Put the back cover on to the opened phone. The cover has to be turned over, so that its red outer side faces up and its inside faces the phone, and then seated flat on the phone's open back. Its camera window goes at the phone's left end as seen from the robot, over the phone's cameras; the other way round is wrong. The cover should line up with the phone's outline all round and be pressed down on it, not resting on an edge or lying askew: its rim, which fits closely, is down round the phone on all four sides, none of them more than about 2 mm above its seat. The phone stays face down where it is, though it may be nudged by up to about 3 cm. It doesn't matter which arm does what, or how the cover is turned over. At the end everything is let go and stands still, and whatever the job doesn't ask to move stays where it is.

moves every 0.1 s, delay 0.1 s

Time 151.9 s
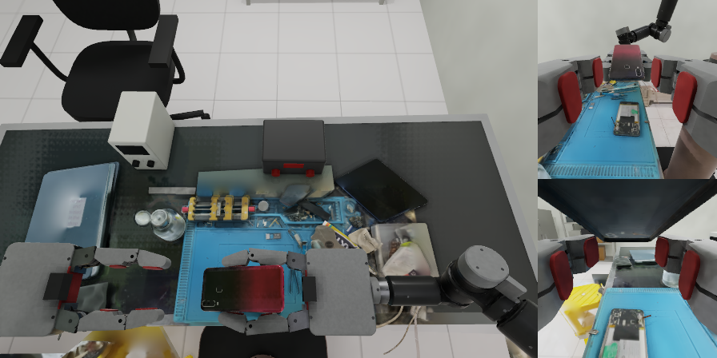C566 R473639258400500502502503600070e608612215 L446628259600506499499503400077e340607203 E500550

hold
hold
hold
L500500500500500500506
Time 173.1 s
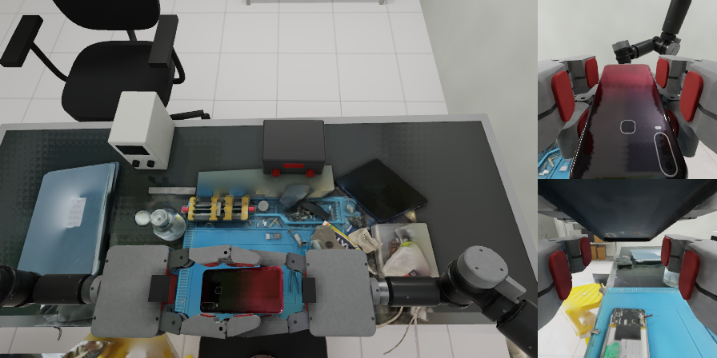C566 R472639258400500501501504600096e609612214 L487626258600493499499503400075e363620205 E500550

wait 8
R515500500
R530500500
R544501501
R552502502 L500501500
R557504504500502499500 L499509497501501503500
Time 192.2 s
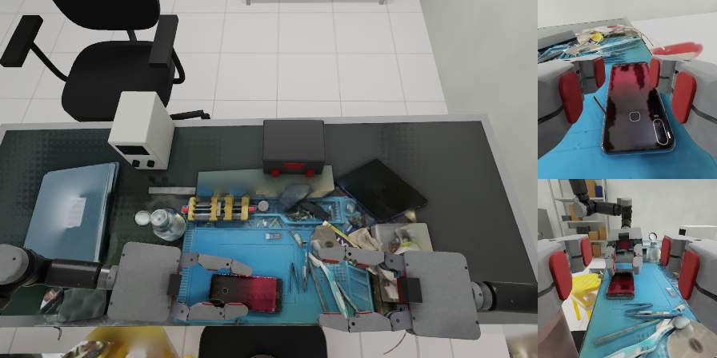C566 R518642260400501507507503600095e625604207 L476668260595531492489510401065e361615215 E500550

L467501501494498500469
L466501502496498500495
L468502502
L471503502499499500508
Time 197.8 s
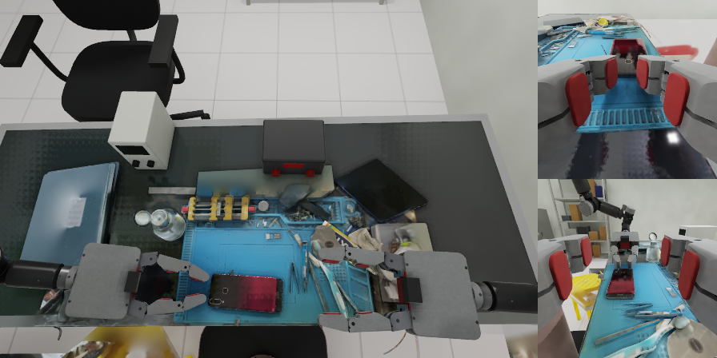C566 R518642260400501507507503600095e625604207 L455673261595530493492503400033e356611218 E500550

hold
hold
L500500500500500500507
hold
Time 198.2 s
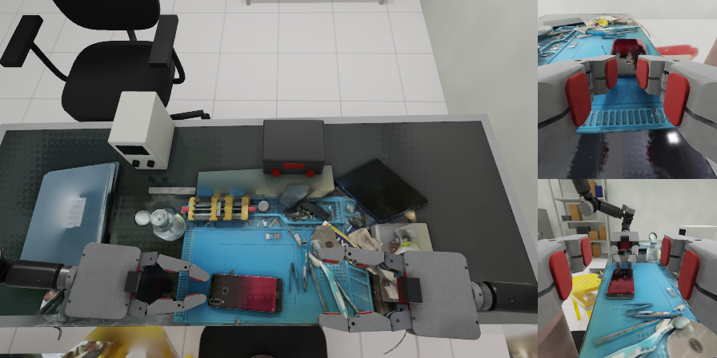C566 R518642260400501507507503600095e625604207 L455673261595530493492504400032e356611218 E500550

hold
L500500500500500500505
L501499500500500500507
hold
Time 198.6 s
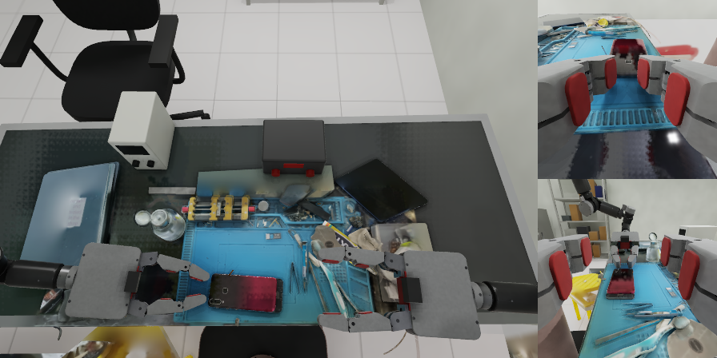C566 R518642260400501507507503600095e625604207 L455673261595530493492504400032e356611218 E500550

hold
L500500500500500500506
L500500500500500500507
hold
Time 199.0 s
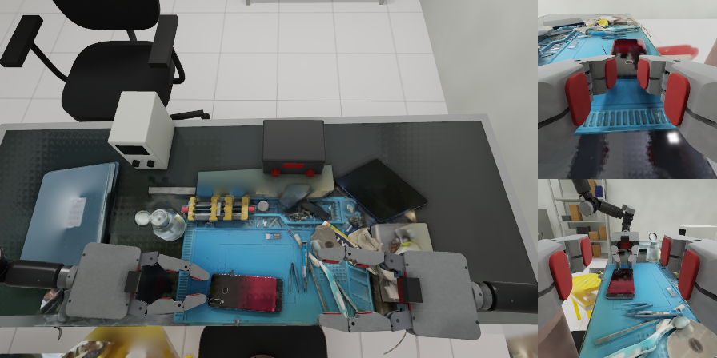C566 R518642260400501507507503600095e625604207 L455673261595530493492504400031e356611218 E500550

hold
L500500500500500500506
hold
hold
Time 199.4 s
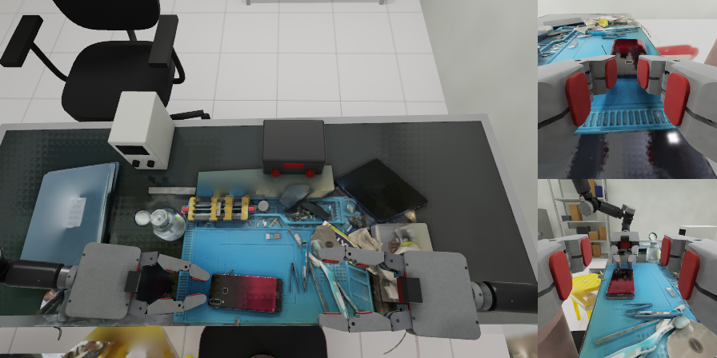C566 R518642260400501507507503600095e625604207 L455673261595530493492504400030e356611218 E500550

hold
L500500500500500500506
L500500500500500500506
L500499500
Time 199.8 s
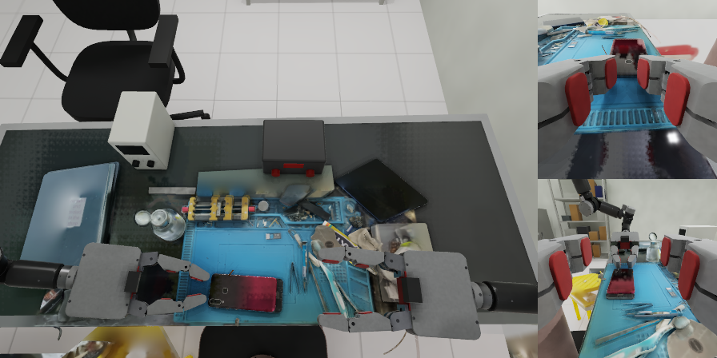C566 R518642260400501507507503600095e625604207 L455673261595530493492503400032e356611218 E500550

L502500500
L504501500500500500506
L507500499500500500505
L508500499
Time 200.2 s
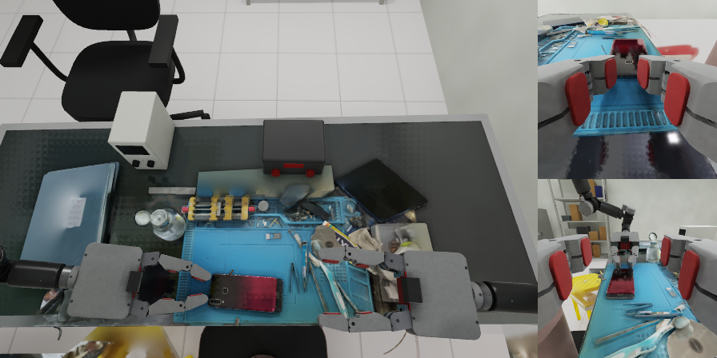C566 R518642260400501507507503600095e625604207 L457674261595530493492504400032e357611218 E500550

L508500499
L508500499499500500505
L507499499499500500507
L506499499
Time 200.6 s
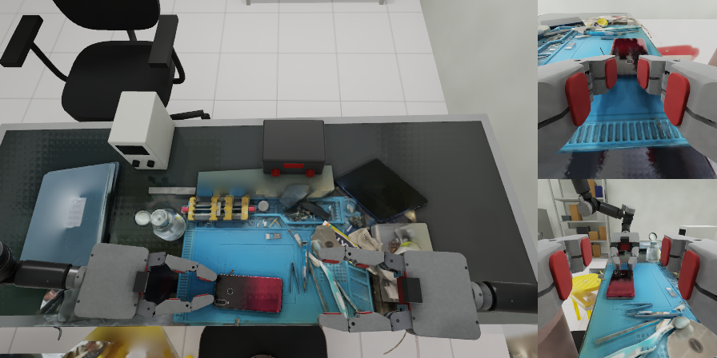C566 R518642260400501507507503600095e625604207 L460674261595530493492503400033e357612217 E500550

L504500499
L502500499500500500506
L501500500500500500506
hold
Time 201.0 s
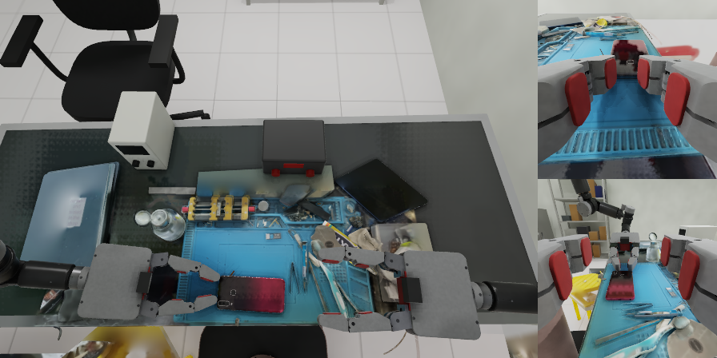C566 R518642260400501507507503600095e625604207 L461674260595530493492503400033e358612217 E500550

hold
hold
L500499500500500500508
hold
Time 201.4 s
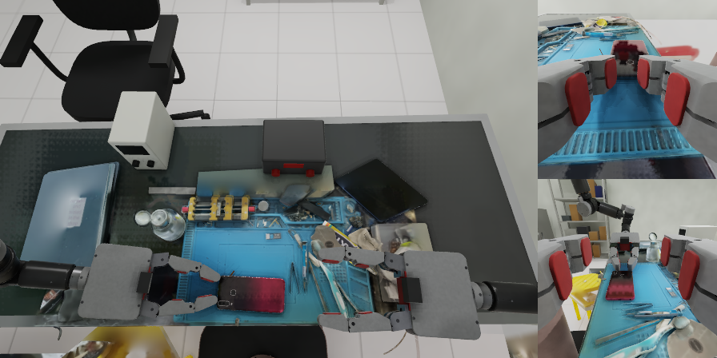C566 R518642260400501507507503600095e625604207 L461674260595530493492503400033e358613217 E500550

hold
L500500500500500500505
L500500500500500500508
hold
